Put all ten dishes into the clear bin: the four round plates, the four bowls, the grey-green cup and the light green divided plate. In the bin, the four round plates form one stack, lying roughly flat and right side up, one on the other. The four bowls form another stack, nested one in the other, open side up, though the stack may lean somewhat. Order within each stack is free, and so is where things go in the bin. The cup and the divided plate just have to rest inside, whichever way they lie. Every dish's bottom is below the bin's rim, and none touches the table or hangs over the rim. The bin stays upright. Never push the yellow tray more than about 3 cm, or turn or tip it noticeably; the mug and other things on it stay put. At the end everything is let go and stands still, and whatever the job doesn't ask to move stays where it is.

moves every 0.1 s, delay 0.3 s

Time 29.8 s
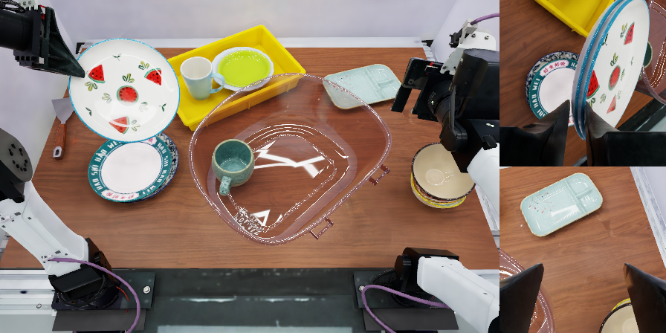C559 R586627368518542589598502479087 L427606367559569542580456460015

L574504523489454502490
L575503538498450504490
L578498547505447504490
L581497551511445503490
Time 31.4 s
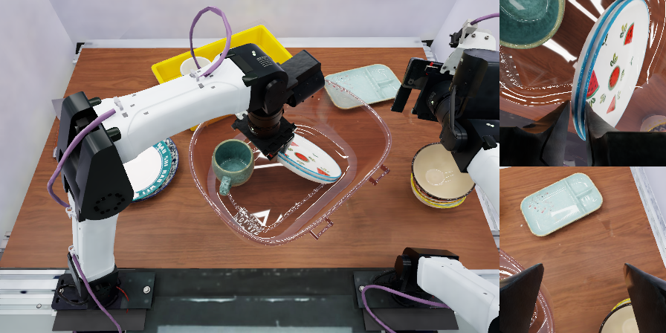C559 R586627368518542589598502479087 L511650343501596527573481566015

L503518527528493496490
L499523523526494498490
L497530520524494500490
L494535517523494502490
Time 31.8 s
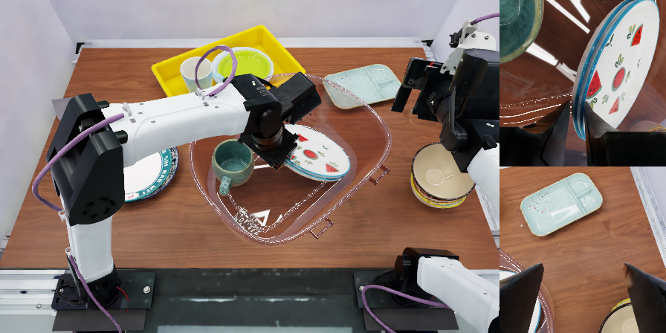C559 R586627368518542589598502479087 L516657346512592537567465566014

L492536515521494503490
L491532517521495503490
L490527518521495504490
L491517522521495504490
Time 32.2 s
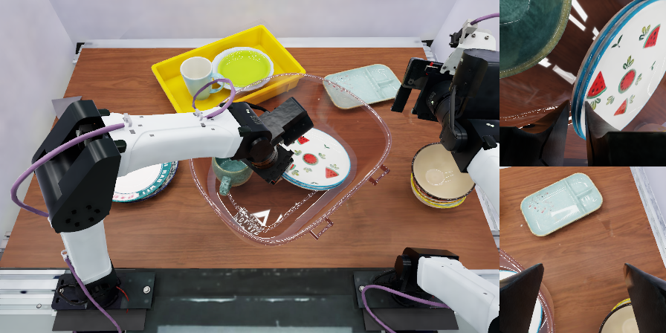C559 R586627368518542589598502479087 L515666342514591540565461566016

L491513523520495506490
L490510523519496507514
L489509523518496507514
L489508523518496507513
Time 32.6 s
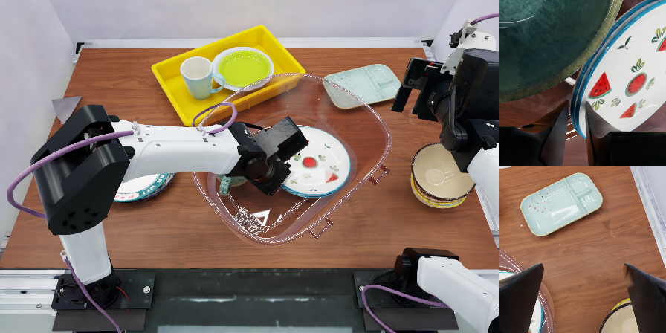C559 R586627368518542589598502479087 L515671341516589542563458565016

L494504526519496506500
L494502527519496505500
L495500528519495505500
L495497528518495504500
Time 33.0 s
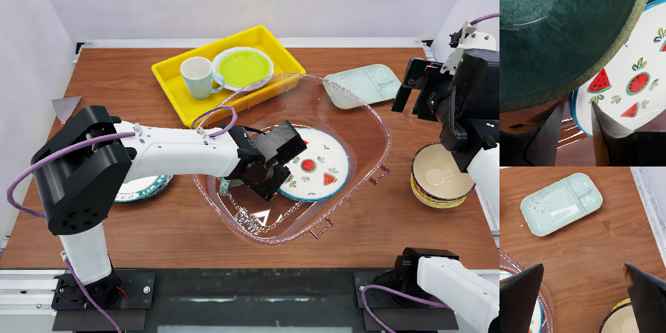C559 R586627368518542589598502479087 L514673339515590542564459565029

L495483520516495503500
L493473511514495503500
L492456500511495503500
L492439491510495503500
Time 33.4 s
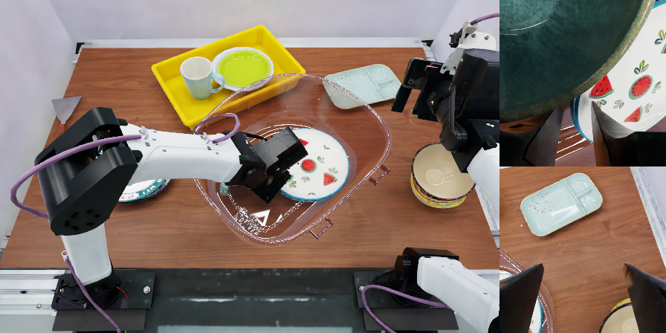C559 R586627368518542589598502479087 L514674341514587547565456562029

L492442497509494501500
L493452506509493500500
L488471512508492501500
L487483513507492503500
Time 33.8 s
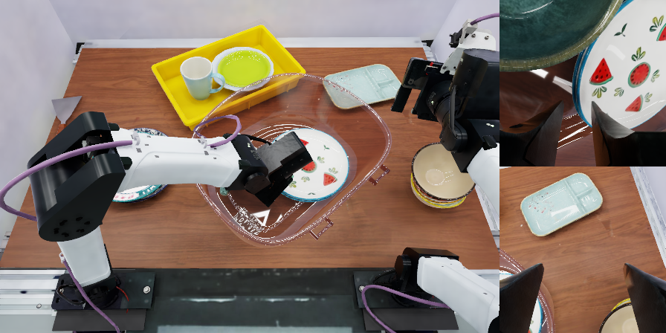C559 R586627368518542589598502479087 L515666336514586549567455559029

L490483515508492502500
L491482516508493501500
L494482515508494500500
L496484513507495500500
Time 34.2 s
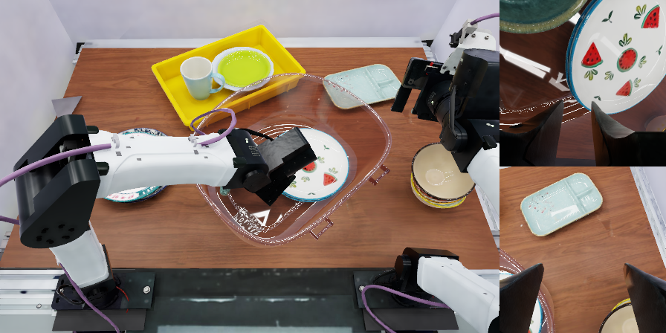C559 R586627368518542589598502479087 L514663335513586550567456560029

L497487510506496500500
L498493507504498500500
L498499503
L499502500
